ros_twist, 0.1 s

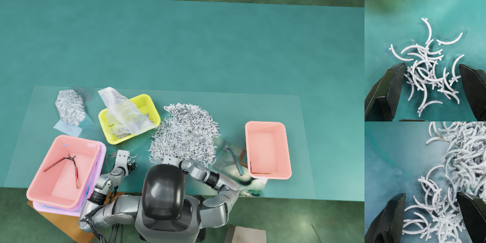R 198 30 11, 11 61 -79, 99 -17 1, 51. L 198 229 11, 54 -4 -84, -7 -100 0, 58. Camera -4 -31 1113, 37 2 -93, 7 -100 1

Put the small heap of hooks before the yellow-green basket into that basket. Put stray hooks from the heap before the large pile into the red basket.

right_twist: {linear: {x: 0.006, y: 0.000, z: 0.000}, angular: {x: 0.00, y: 0.00, z: 0.00}}
right_gripper: {position: 0.010}
left_twist: {linear: {x: 0.006, y: -0.003, z: 0.002}, angular: {x: -0.03, y: -0.04, z: 0.00}}
left_gripper: {position: 0.018}
